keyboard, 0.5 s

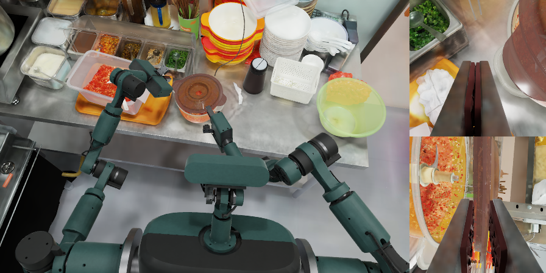R 35 949 537, -41 10 90, -11 -99 6, 8. L -124 954 674, 44 75 50, 66 12 -74, 0. Camera 1100, 2 91 41, 100 -2 0

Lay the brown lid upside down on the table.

R> d3 r24 s7 x8 L> a11 r18
